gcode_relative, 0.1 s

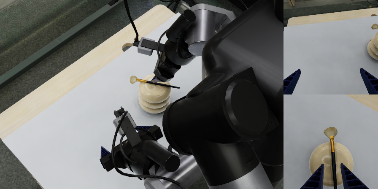R 345 -17 150, 40 25 -88, 52 -85 0, 30. L 236 218 209, 80 -12 -59, -15 -99 1, 103. Camera -159 511 1203, 39 -36 -85, -69 -73 0

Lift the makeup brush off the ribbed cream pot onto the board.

T1 G91 G1 X-0.6 Y-0.7 Z-3.0 A0.2 B0.2 C-0.3 S30.1
